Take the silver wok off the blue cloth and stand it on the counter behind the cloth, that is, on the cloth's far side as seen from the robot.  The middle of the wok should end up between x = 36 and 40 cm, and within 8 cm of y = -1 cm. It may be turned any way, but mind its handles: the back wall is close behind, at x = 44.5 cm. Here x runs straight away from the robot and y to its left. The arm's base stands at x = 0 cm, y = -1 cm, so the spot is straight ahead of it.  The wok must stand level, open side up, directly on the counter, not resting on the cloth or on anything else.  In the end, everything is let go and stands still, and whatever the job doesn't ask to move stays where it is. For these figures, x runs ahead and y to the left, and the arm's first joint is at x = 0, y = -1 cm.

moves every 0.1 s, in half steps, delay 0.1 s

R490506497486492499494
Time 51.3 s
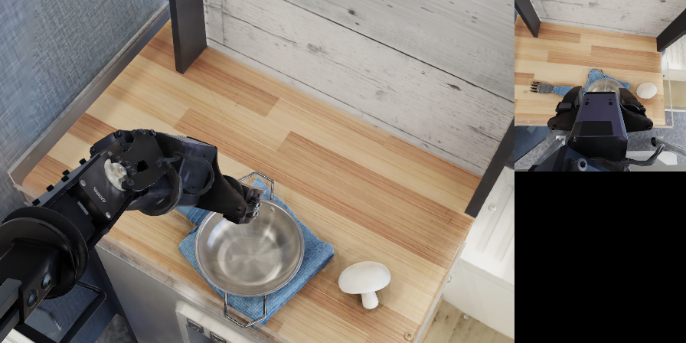C559 R495626322538580546414514549056

R480504495474486496494
R475508492466484496490
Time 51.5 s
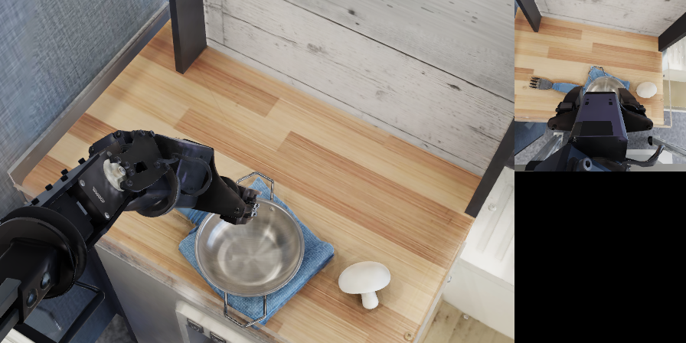C559 R494627321537583542412517544052

R474508496466484496493
R476510496468486496491
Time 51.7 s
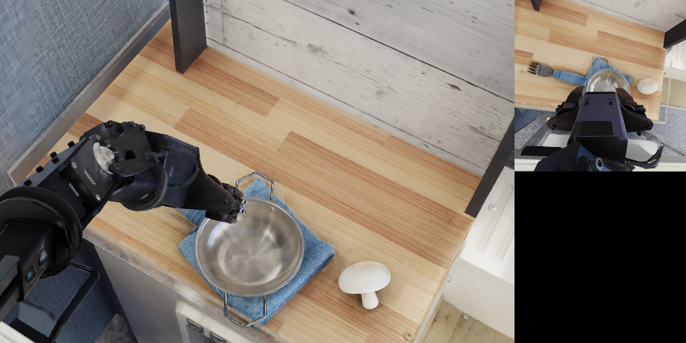C559 R491628320536587533410524536046

R476510496468484496494
R478512493466484496491
